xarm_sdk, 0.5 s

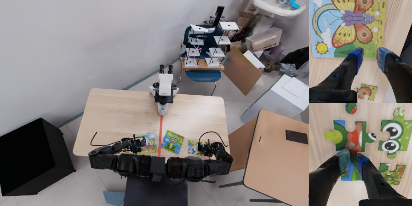R 178 -333 16, 1 21 -98, 100 -3 1, 12. L 167 134 74, 9 -41 -91, -97 -23 1, 19. Camera -101 25 1319, 46 3 -89, 7 -100 1
right.set_servo_cartesian([178.0, -333.3, 16.4, 179.5, -12.3, 88.4])
right.set_gripper_position(110)
left.set_servo_cartesian([166.6, 134.4, 74.0, 179.6, -24.6, -76.7])
left.set_gripper_position(172)

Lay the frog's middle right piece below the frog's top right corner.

right.set_servo_cartesian([176.8, -340.2, 18.3, 179.9, -11.5, 87.8])
right.set_gripper_position(53)
left.set_servo_cartesian([166.5, 134.3, 74.1, 179.7, -24.5, -76.8])
left.set_gripper_position(183)
